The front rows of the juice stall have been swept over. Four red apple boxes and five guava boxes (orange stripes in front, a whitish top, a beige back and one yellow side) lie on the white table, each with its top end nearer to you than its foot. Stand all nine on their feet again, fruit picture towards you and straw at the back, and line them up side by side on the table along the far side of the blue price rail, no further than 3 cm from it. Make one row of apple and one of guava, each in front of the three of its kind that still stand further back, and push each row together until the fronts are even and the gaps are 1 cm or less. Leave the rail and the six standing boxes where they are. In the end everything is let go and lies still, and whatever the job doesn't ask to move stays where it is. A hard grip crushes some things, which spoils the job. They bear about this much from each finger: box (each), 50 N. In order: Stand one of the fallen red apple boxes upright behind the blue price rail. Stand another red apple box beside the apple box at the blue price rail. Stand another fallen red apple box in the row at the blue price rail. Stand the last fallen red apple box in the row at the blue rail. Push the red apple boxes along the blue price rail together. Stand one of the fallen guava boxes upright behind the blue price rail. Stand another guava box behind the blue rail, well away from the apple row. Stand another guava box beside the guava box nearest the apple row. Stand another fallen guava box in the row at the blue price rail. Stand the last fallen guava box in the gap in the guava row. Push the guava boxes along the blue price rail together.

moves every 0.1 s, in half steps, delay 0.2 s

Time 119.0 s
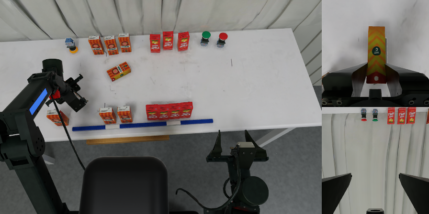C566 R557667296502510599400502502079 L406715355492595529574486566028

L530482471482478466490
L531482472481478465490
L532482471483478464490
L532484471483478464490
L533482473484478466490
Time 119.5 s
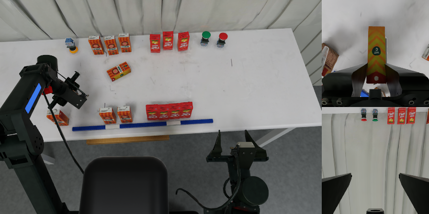C566 R557667296502510599400502502079 L412712348513598516557480580028

L536480474484478466490
L535480472483476464490
L535482472482476462490
L533482473482476462490
L537484471482478462490
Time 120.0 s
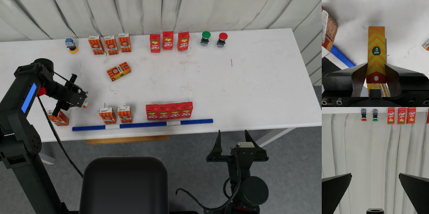C566 R557667296502510599400502502079 L419710341535593506537480591028

L536484470482478462490
L536484470482478462490
L533484473482476462490
L533482476482476462490
L530482480484476461490
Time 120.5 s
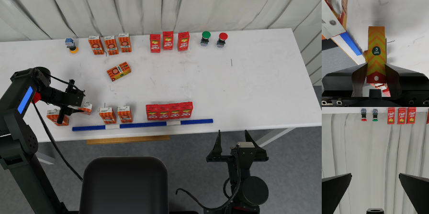C566 R557667296502510599400502502079 L425709335557582502517486598028

L528484481483476459490
L524488485485478463490
L519490490485480467490
L512494498490486478490
L510498502497492486490
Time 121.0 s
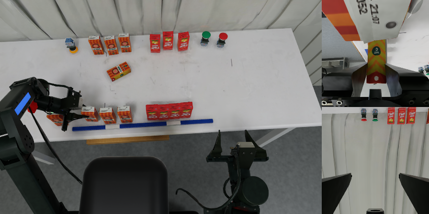C566 R557667296502510599400502502079 L429709330575566503499497600028

L506500503500496491490
L506500506501496493490
L506500506501496493490
L506500506501496493490
L506494503501498493490
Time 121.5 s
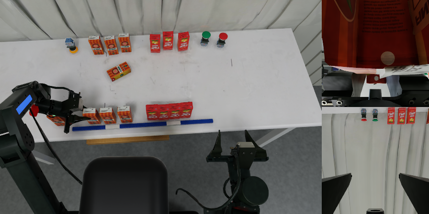C566 R557667296502510599400502502079 L430713329578563503495501600028

L506488503501498493490
L506486503501498493490
L506486503501496493490
L506486503501496493490
L504488503
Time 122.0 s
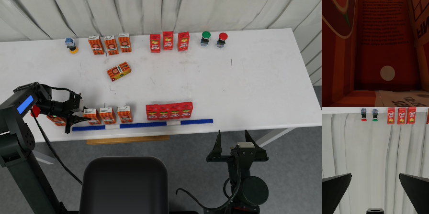C566 R557667296502510599400502502079 L430714329578562503495501600028

L502490504
L501492502
L499494503
L498496501
hold
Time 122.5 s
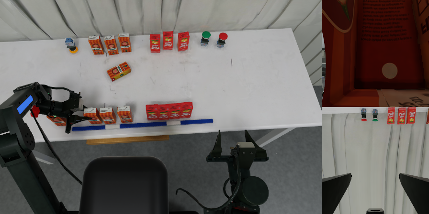C566 R557667296502510599400502502079 L431713329580560504494501600028

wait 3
L501504502
L501508502
L501510502
L500512500
L500510500500500500514
L502510499500500500509
L501510497500502500506
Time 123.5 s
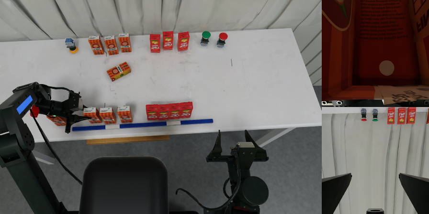C566 R557667296502510599400502502079 L430713330580560505494500600030

L498514496
L497514495
L498510496
L496498497497502504515
L494486497497502504515
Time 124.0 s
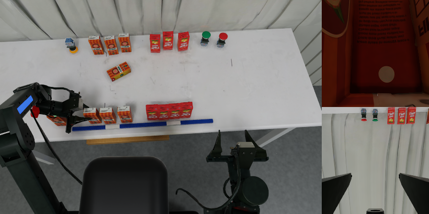C566 R557667296502510599400502502079 L431713330580559506493500600038

L492464498499500503509
L489446497
L487432500
L486428499
L496444518498496501500
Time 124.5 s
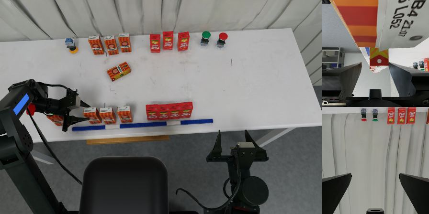C566 R557667296502510599400502502079 L429706330580560505493501600052

L507458539496488502500
L518482556495484503500
L523496565496484502500
L522508567498482501521
L522514567497482499521
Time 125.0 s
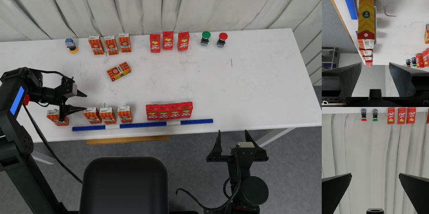C566 R557667296502510599400502502079 L430697337578562509487501599052

L521516570499482498521
L522518567499482498511
L522520567501480497506
L520520568503480496500
L520524568504480498500
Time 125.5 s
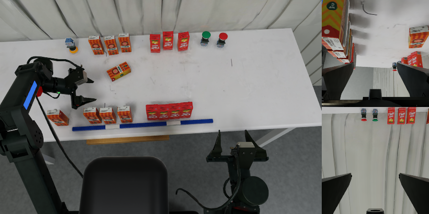C566 R557667296502510599400502502079 L435701352575563518475503597082

L520524568504482498500
L521526570504482498500
L519528569504482500500
L517530566504480500500
L517530566504480500500
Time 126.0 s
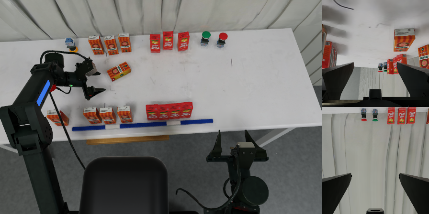C566 R557667296502510599400502502079 L440708366573562528462504592082

L517528566506482499500
L514526560507486501500
L509518547505490502500
L507514539504492500500
L507512535504494500500
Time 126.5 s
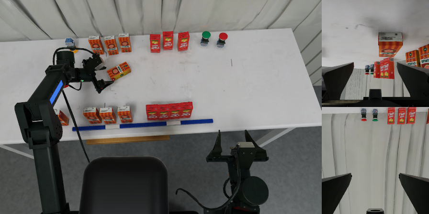C566 R557667296502510599400502502079 L444715378570561537451503587082

L508512532504494500500
L508510528504496503500
L506506524
L504506520503496501500
L503506514
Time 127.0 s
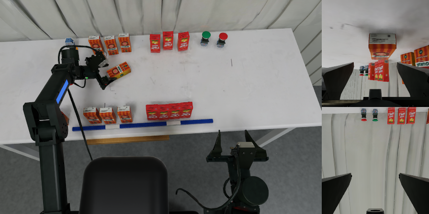C566 R557667296502510599400502502079 L446718384568561540448502585082

L502508517
L504506520
L505506518
L503504510
L501502506
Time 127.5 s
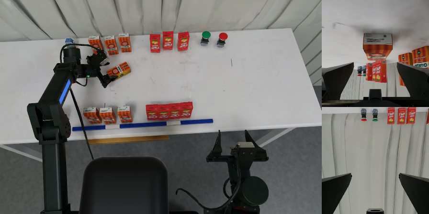C566 R557667296502510599400502502079 L446719386568561541447502585082

L499500507
L499502507
L499500507
L499500507
L500500504
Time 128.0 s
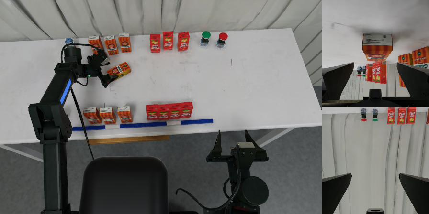C566 R557667296502510599400502502079 L447720387568561541447502585082

hold
hold
hold
hold
hold
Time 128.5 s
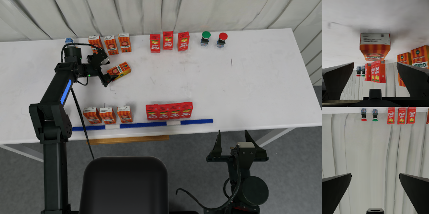C566 R557667296502510599400502502079 L447720388568561542447501584082

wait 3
L501512502
L503528501
L502536499
L502534499
L500524500
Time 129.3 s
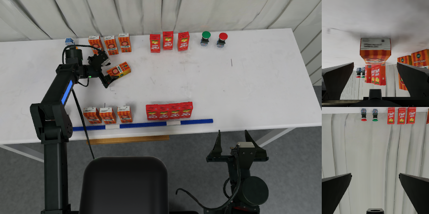C566 R557667296502510599400502502079 L447723388568561542446501584082

L498520501
L498514501
L498510501
L499502503503500501460
L499498503503500501460
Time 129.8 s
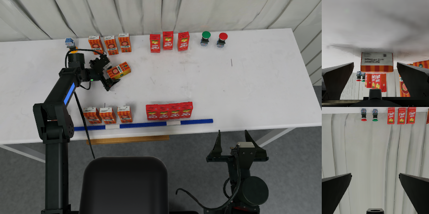C566 R557667296502510599400502502079 L447728387568561542447502584082

L499500503500500500462
L499498503500500500481
L500496500500502500484
L500496500502502499484
L500498500502500499484
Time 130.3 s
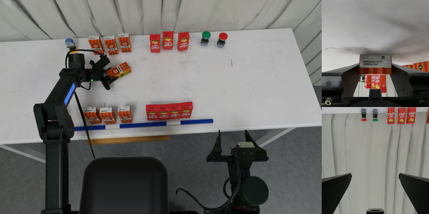C566 R557667296502510599400502502079 L447729387567561542446501584047

L501484502
L498470501
L488450495496490497490
L478432489495480496490
L468422490497472495490
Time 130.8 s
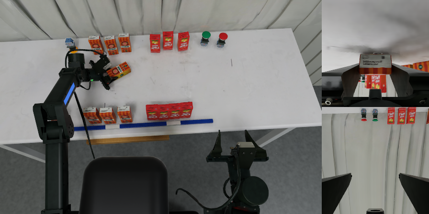C566 R557667296502510599400502502079 L447728386567562541446503584047

L462424488499468494490
L463434486497466495490
L465440485497466495490
L467444486497468495490
L470448486497470495490
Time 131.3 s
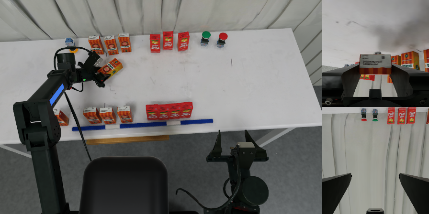C566 R557667296502510599400502502079 L440715381558563551429510569047

L480464497475452470490
L491476505455432445490
L496486505441420427490
L497486504439418424490
L498484505438418422490
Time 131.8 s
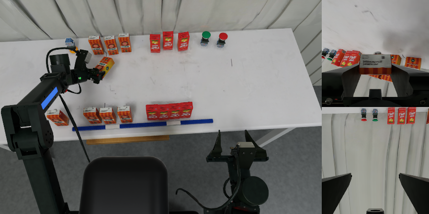C566 R557667296502510599400502502079 L435709378551565557414539533047

L498484505438418422490
L498484505438418422490
L499484507438418422490
L499484507438416422490
L498486505438416422490
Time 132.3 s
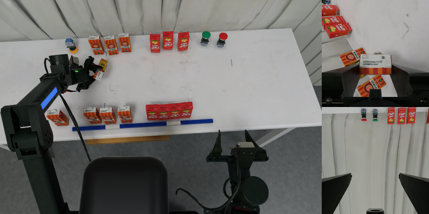C566 R557667296502510599400502502079 L435709378551565557456576453047

L498486505438418422490
L498486505439418424490
L486472496461434448490
L474458485480450475490
L461448482491456491490
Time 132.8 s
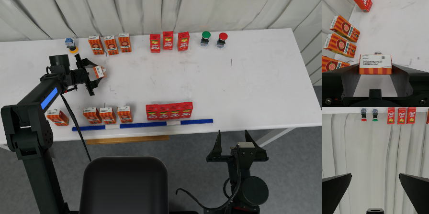C566 R557667296502510599400502502079 L435710377551565557538543418047

L457446482495456496490
L458456477494458497490
L459460474491458496490
L459464474491456496490
L460466471491456496490
